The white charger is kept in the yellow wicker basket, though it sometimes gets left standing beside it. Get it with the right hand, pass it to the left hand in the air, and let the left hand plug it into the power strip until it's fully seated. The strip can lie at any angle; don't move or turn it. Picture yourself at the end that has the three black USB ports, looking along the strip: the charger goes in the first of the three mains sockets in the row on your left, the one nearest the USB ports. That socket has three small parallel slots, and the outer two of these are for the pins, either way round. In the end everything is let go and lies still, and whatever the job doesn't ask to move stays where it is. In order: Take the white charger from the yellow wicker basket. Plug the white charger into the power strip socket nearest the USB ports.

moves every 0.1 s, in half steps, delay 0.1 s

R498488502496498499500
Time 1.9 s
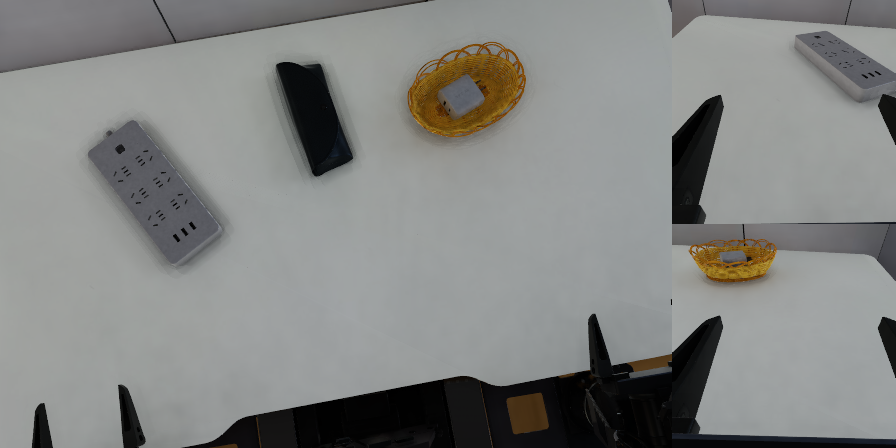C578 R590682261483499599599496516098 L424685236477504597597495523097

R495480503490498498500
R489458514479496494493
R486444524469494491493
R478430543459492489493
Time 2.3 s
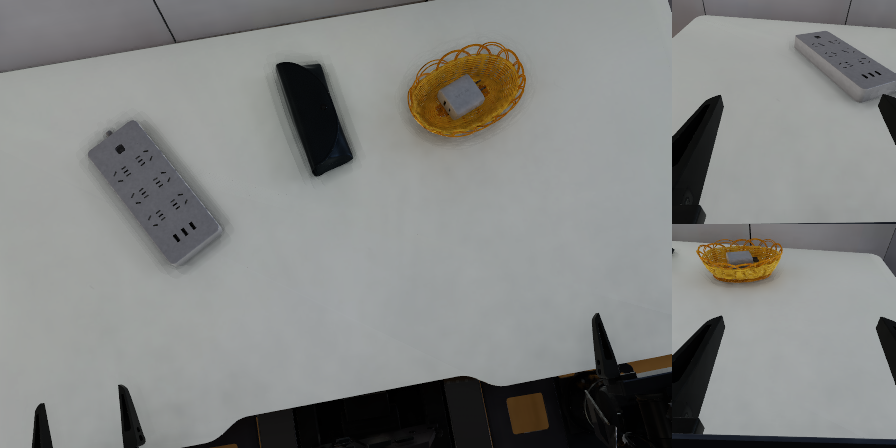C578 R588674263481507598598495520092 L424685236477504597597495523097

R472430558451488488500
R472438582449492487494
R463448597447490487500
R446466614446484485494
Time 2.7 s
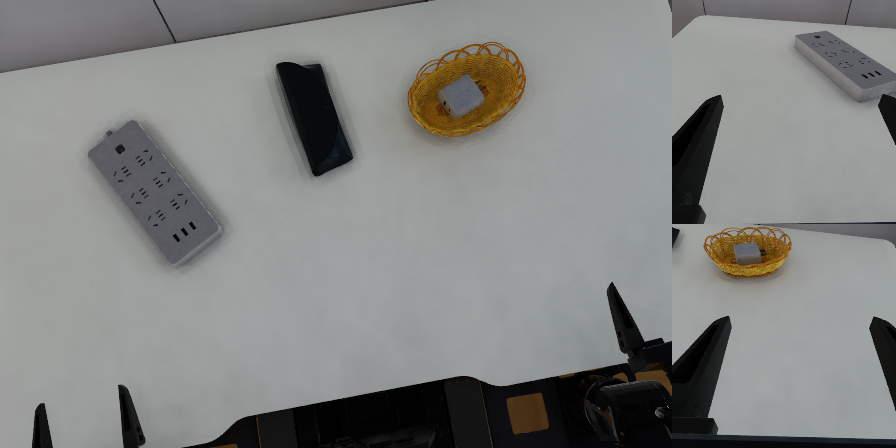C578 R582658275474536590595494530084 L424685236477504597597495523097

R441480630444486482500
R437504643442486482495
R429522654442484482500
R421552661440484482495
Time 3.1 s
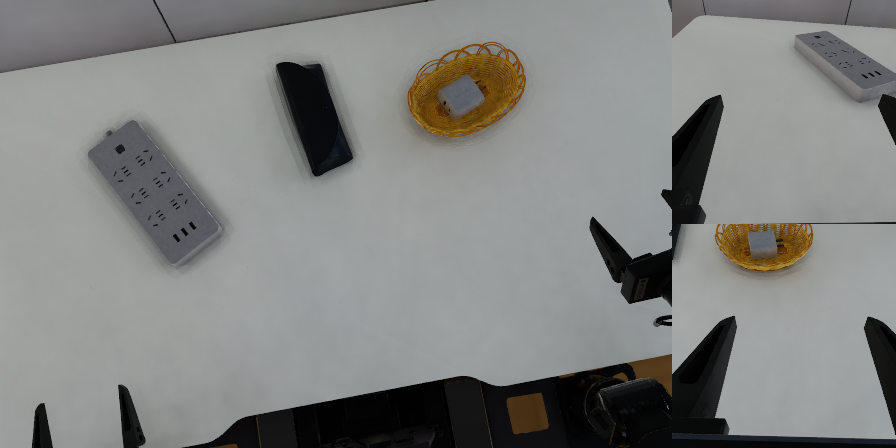C578 R573654294473559576593494537078 L424685236477504597597495523097

R417576664441484480500
R413608662439484479494
R410632657439484479500
R412658643441484480500
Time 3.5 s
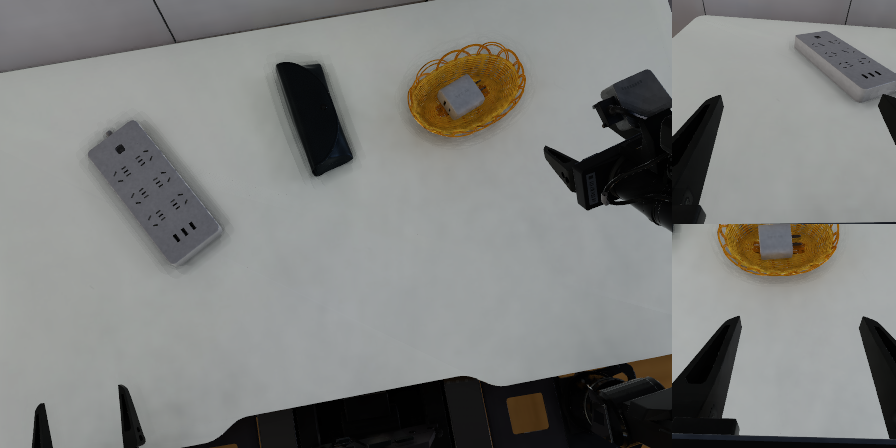C578 R563661313473576560589497545072 L424685236477504597597495523097

R412678631441484480500
R425680607448486483500
R434676586454488484500
R456644555466492488500
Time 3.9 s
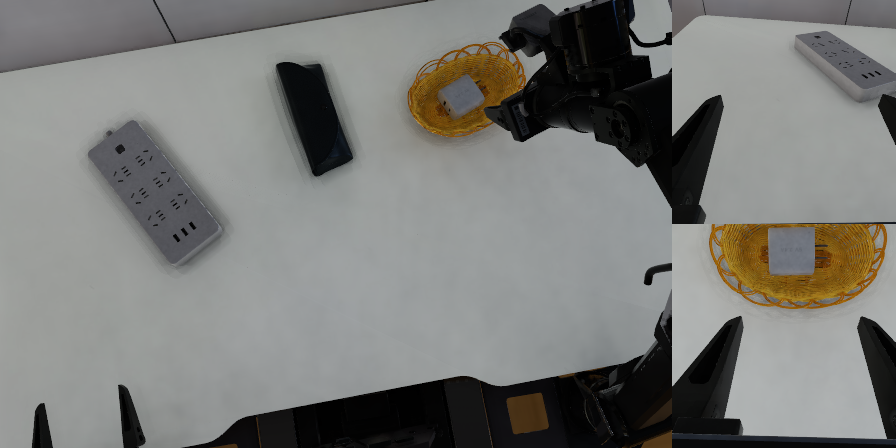C578 R551685332477591535585502552072 L424685236477504597597495523097

R474604530479496492500
R490552508489498496500
R495518503
hold
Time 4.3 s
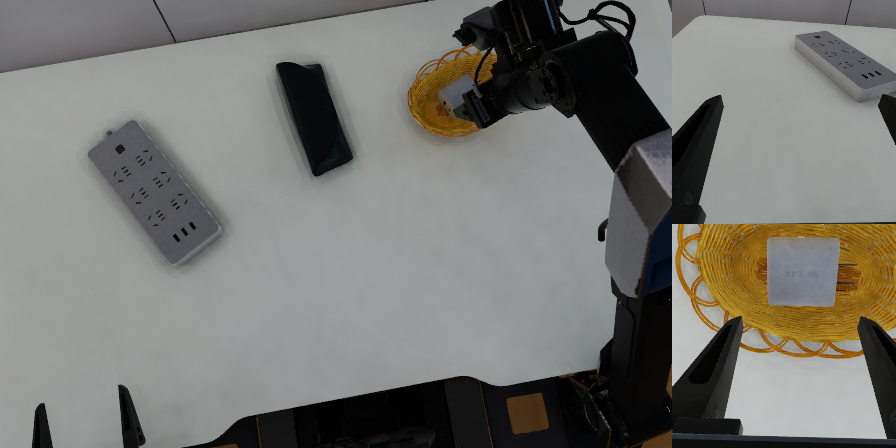C578 R549694335479594528585503553072 L424685236477504597597495523097

hold
hold
hold
hold
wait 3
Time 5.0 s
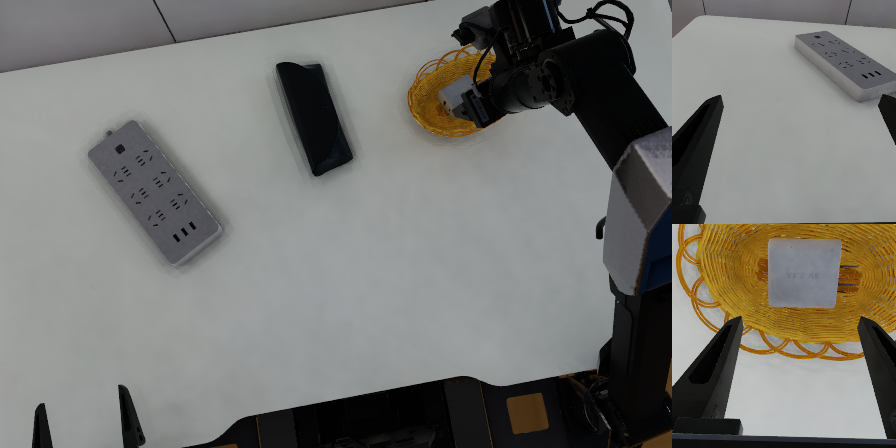C578 R548695334479594528585503553072 L424685236477504597597495523097

R502516498500502498494
R504534499499504496494
R500544502
R496542510
R494538511
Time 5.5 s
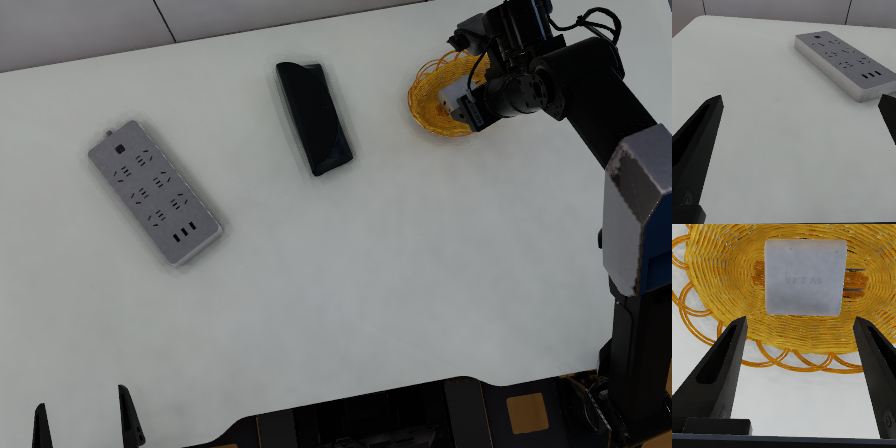C578 R548702336479594528585503553067 L424685236477504597597495523097

R496534510
R499524506
R501518504
R502508502500500498469
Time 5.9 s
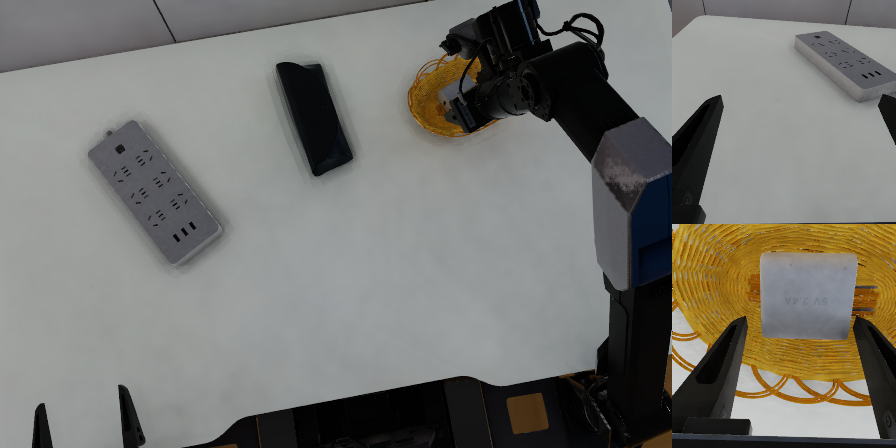C578 R547706337480594528585503553061 L424685236477504597597495523097

R502504502502500498469
R502502502502502498481
R502500502500502498487
R502500500500500498487
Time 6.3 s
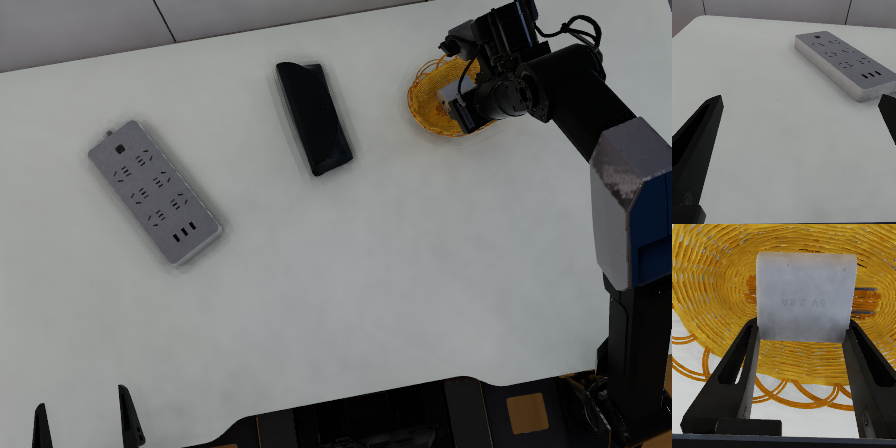C578 R547706337480594528585502553050 L424685236477504597597495523097

R502504498500500500487
hold
hold
hold
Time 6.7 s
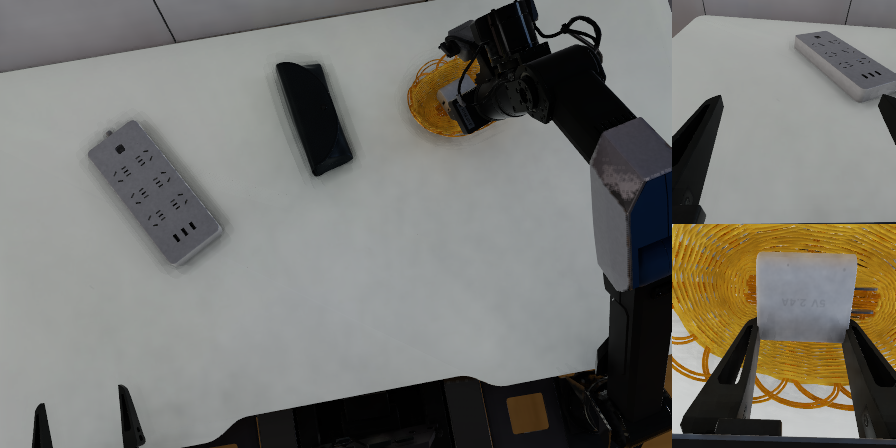C578 R547706337480594529585502553050 L424685236477504597597495523097

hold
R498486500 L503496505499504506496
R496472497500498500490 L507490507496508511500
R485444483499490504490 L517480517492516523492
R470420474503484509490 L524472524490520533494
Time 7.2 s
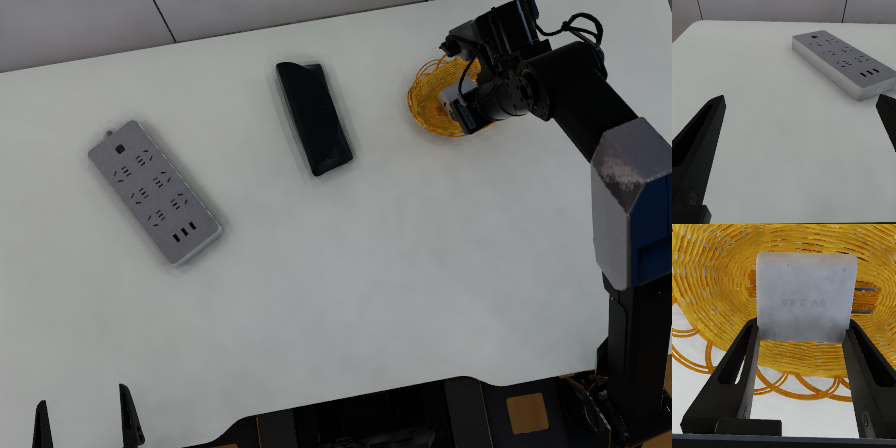C578 R547703335480595526584503554050 L425684238482505598598504518092

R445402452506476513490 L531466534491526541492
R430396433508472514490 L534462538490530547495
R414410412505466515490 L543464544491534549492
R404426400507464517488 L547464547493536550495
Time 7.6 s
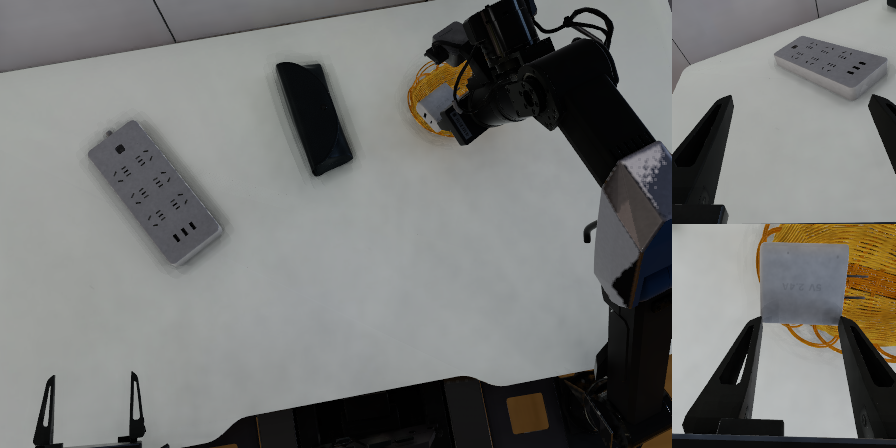C578 R533686322467592522571509570037 L434675246504508600590542493081

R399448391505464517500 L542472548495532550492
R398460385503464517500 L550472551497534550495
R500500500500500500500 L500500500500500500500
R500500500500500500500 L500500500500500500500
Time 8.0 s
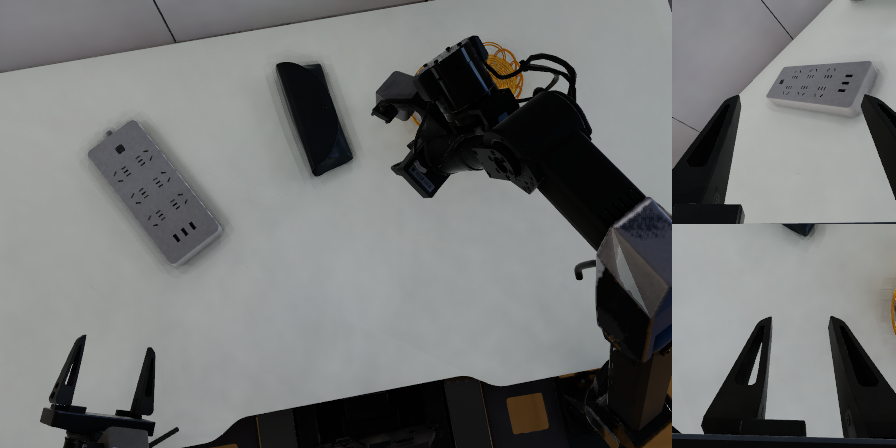C578 R519681307458589516557512581036 L438671252514512598580558482076

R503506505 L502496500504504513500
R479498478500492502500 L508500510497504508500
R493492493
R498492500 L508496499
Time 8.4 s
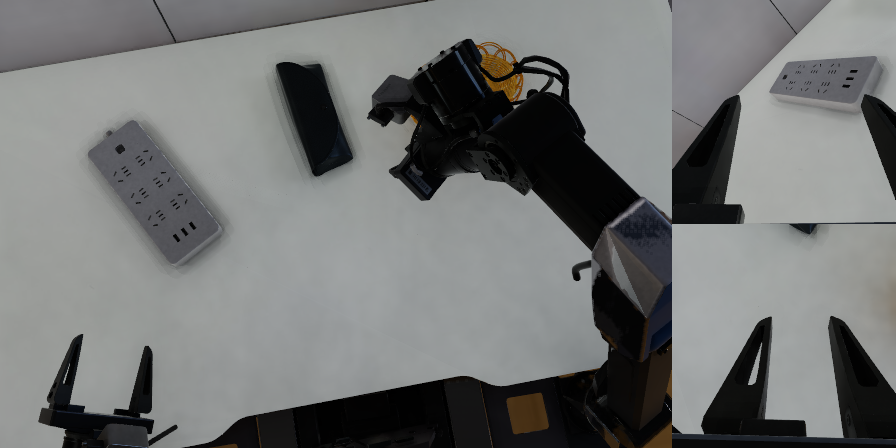C578 R520683308459590517559512580036 L438672252513512598576562482076

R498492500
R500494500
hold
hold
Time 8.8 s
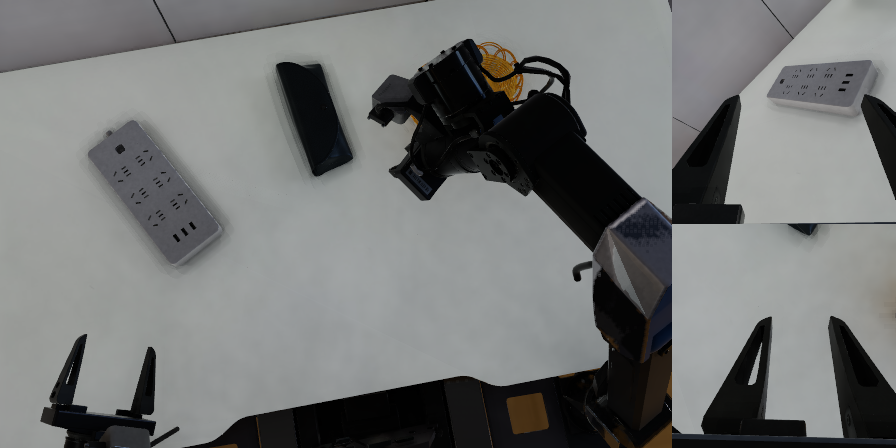C578 R520682308459590517558511580036 L439672252514511598576562482076

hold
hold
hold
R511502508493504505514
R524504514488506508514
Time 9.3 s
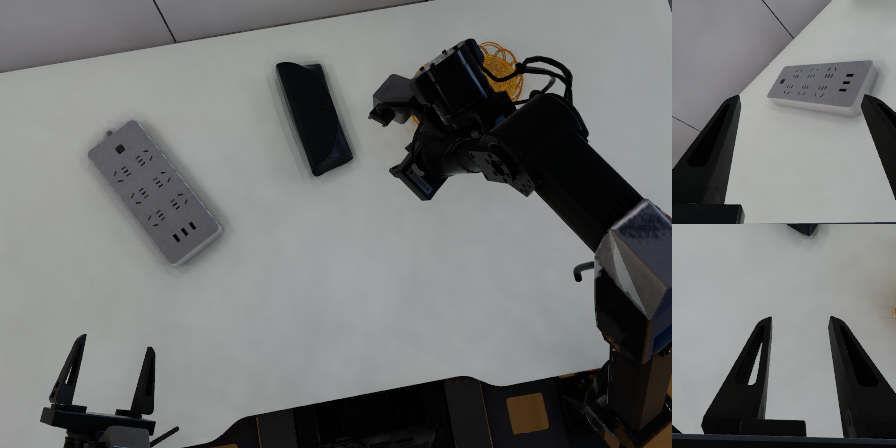C578 R520682308457589516558514580041 L438672252514511598576562482076

R553514536480514513523
R573524549473518516516
R591540573464524520509
R595552583459528523500
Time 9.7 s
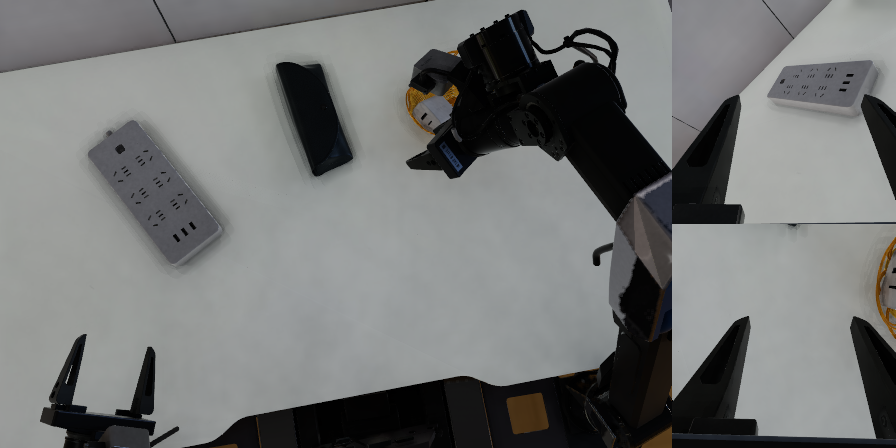C578 R533684318445583504563538568064 L438672252514511598576562482076

R579562583462526518500
R561568571467520515500
R534560551478512508500
R516552535485508504500
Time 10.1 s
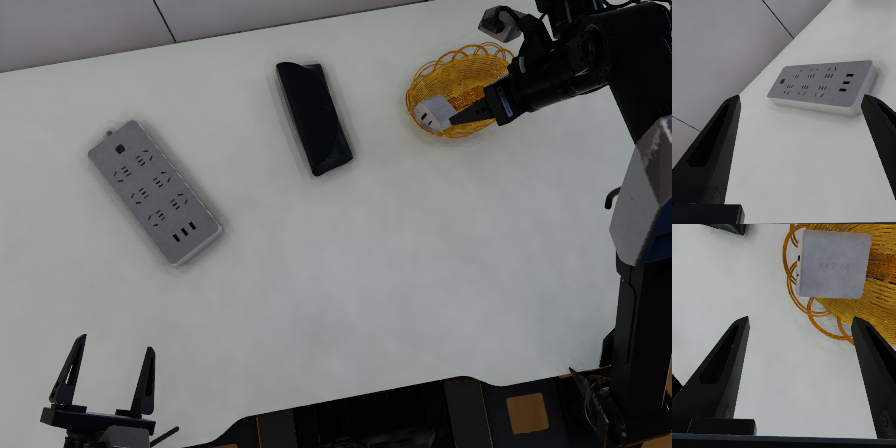C578 R544691329437578499566554553064 L438672252514511598576562482076

R504532515492502501500
R499516506
R498508500
R498506500
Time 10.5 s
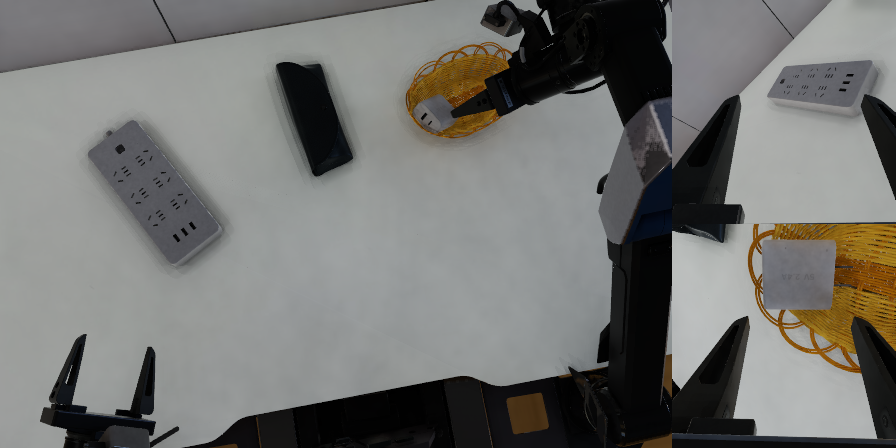C578 R544695331437577497566556551064 L438672252514511598576562482076

hold
hold
R491518492496500499500
R484532485
R474538483
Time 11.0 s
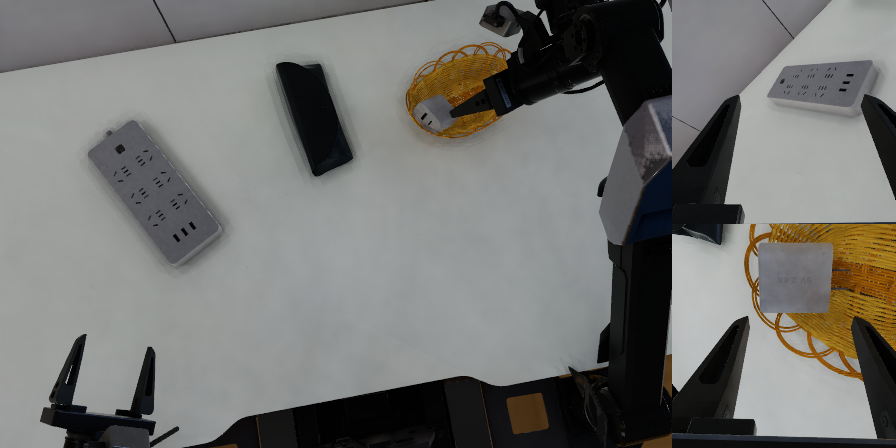C578 R543699331437577496566556550064 L438672252514511598576562482076

R470530487
R473522491500498500495
R479518494500498500495
R486514498500498500494
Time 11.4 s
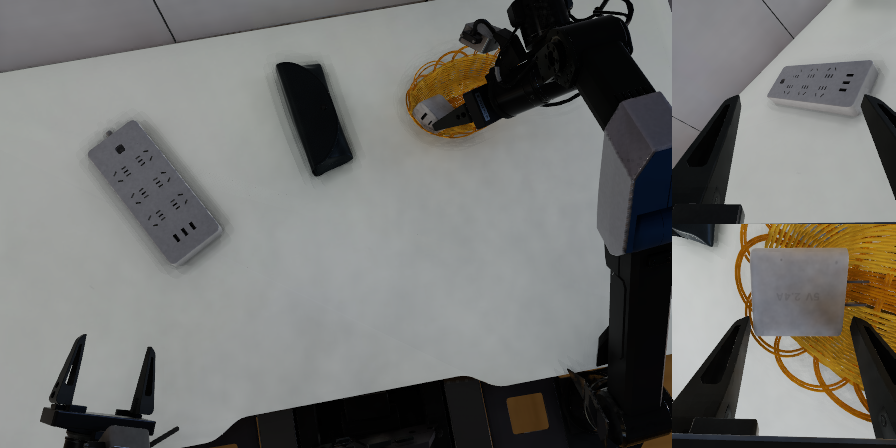C578 R538704329436577495565557550060 L438672252514511598576562482076

R490510496
R496506497500500500477
R498504498498500500478
R498500500500500500487
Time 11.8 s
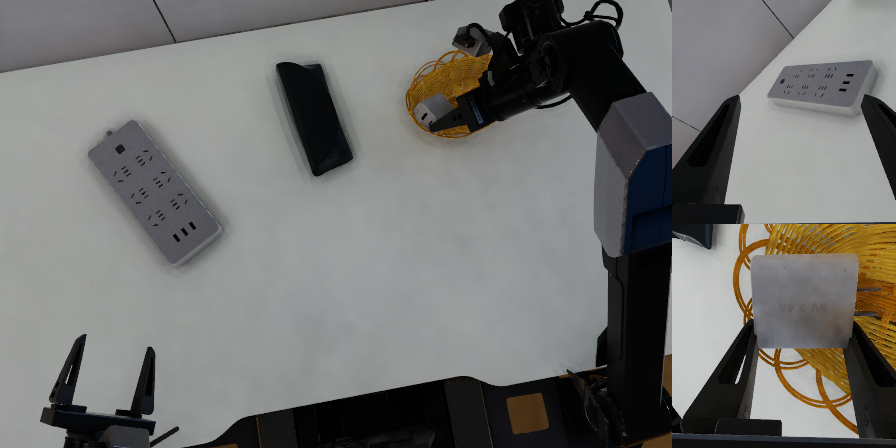C578 R537705329436577495565557550050 L438672252514511598576562482076

R498502498500500500487
R500502498498500500487
hold
hold
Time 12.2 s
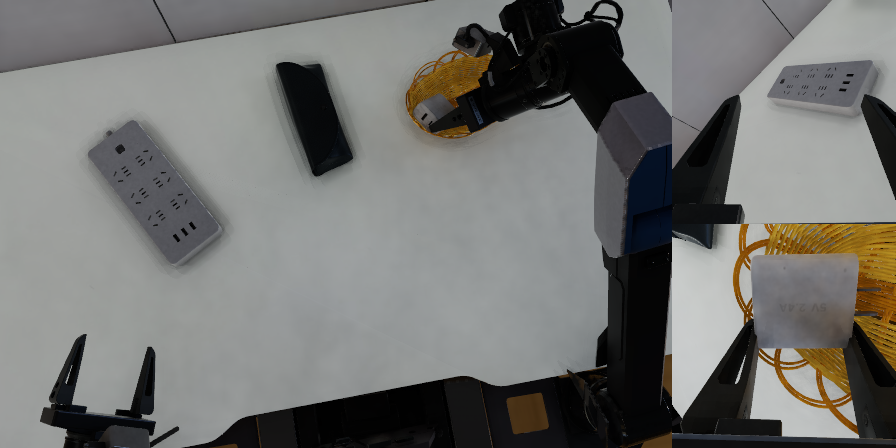C578 R537705329436577495565557550050 L438672252514511598576562482076

hold
hold
R500494500
R500486500
R502474500
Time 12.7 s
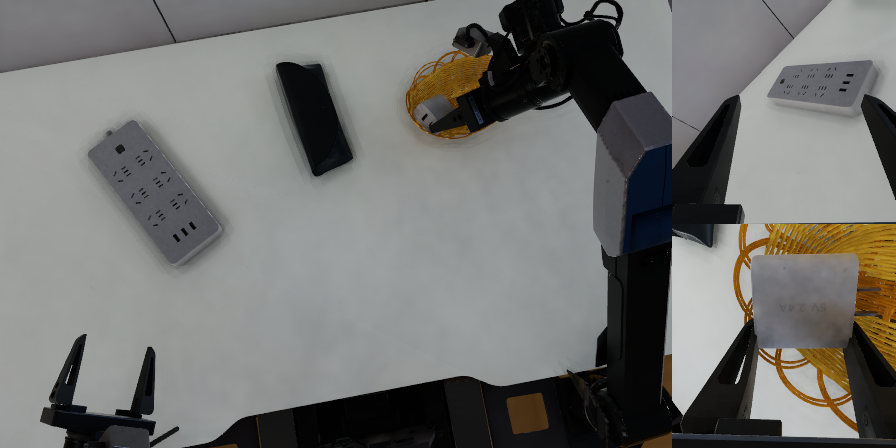C578 R537704328437577493565558549050 L438672252514511598576562482076

R504464501
R504472503
R502486502
R500494502
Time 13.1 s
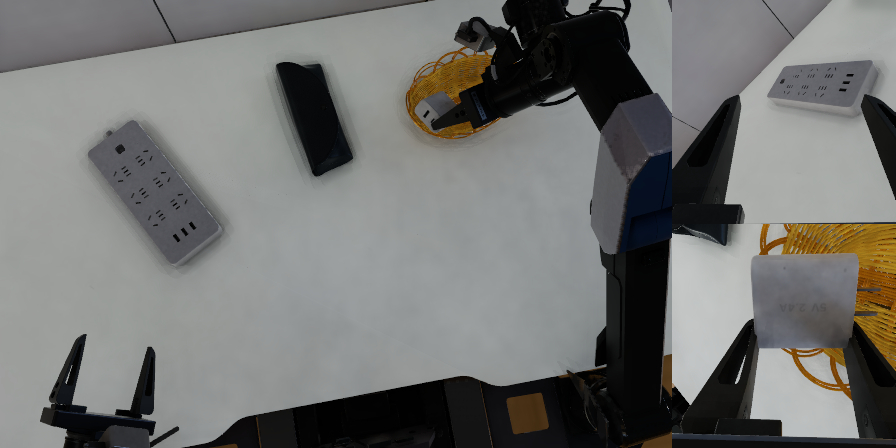C578 R537700328437577493565558549050 L438672252514511598576562482076

R500494502
R502494502
R502494500
R500496500
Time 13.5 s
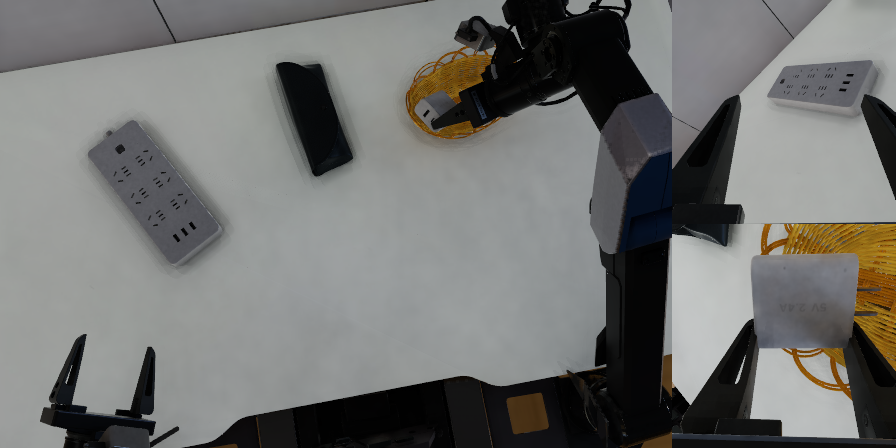C578 R537700328437577494565558549050 L438672252514511598576562482076

R500496500
R500496500
hold
hold
hold
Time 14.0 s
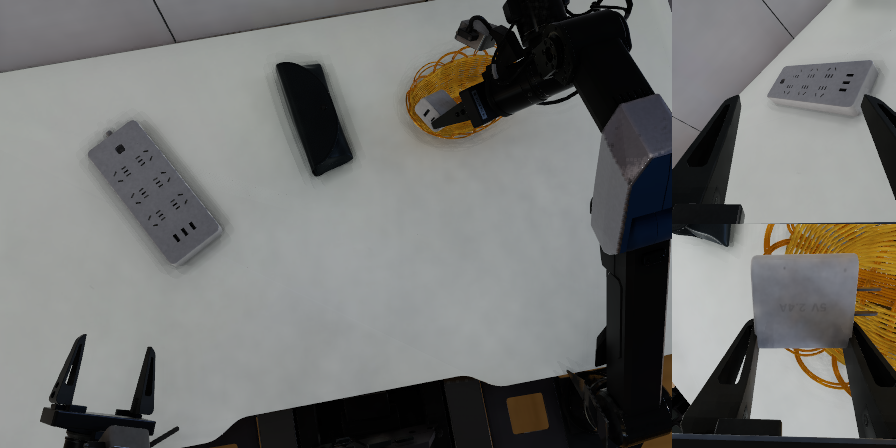C578 R537700328437577494565557550050 L438672252514511598576562482076

hold
hold
R495488495504498501490 L507498505501506506481
R492478490506496499490 L514496511502510511481
R475458471513490498490 L524492524502514523489
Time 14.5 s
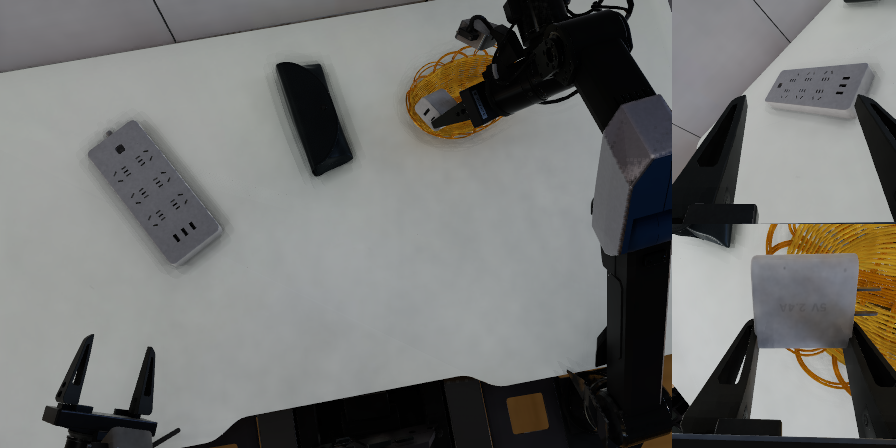C578 R537698328437577495565557551050 L440671253517511598574565480058

R459446454516486499490 L541490533502524535500
R435432428525478498490 L564490541505534543500
R422428411529474497490 L571490547508538548500
R409434395533470498490 L581498549510542548500
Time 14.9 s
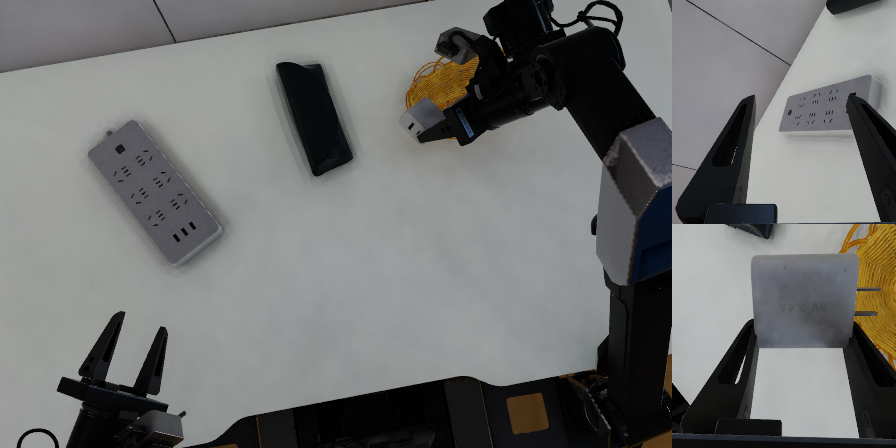C578 R525689315440580499558544568050 L452668261535514593541587472057

R405442390535470500490 L581500549512540547500
R404454384533470500490 L586510543514542547500
R404458384533470500490 L591512540516542545500
R415468396527472499490 L593520536519542542500
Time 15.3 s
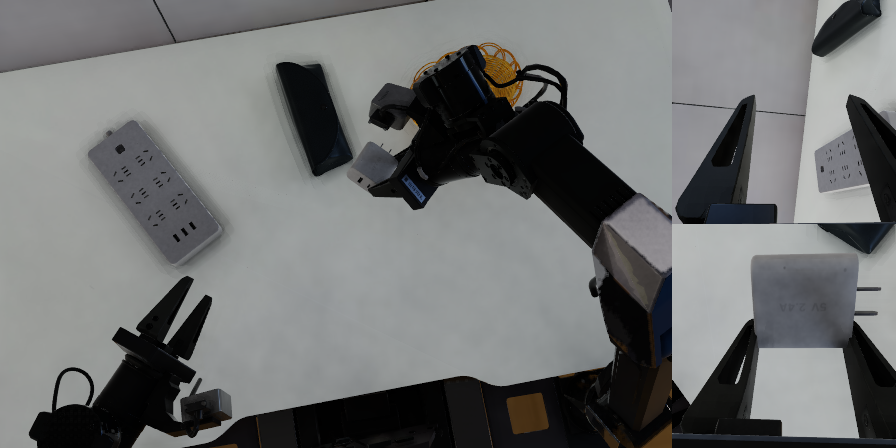C578 R509683298442581505546528584050 L466669268551518584507597475057

R425474408522476500490 L598524533521542540500
R446486434516484499490 L586528529517534533500
R463492455510488500490 L577528525514528525500
R483496479504494501490 L555518520509518516500
